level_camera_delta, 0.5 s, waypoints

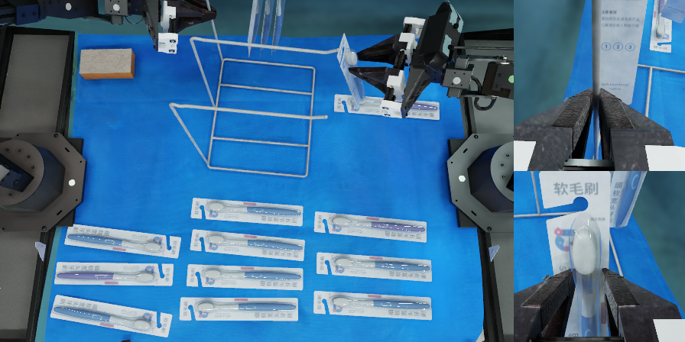R 175 578 327, -86 39 32, 30 -13 95, 19. L -76 593 437, 96 25 8, 8 1 -100, 2. Camera 768, 1 97 24, 100 -1 0

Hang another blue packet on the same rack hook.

R510450585492475544487 L500500501500500500498
